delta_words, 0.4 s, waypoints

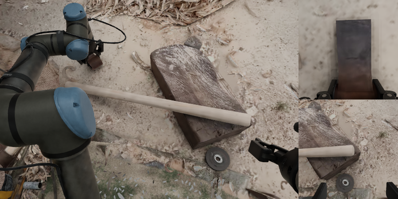R 300 571 116, 12 86 50, 97 1 -24, 87. L -264 966 600, 0 100 0, 80 0 60, 56. Camera 1001, 0 92 38, 100 0 0

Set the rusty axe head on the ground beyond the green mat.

L near 1 tipaway 0 close 33
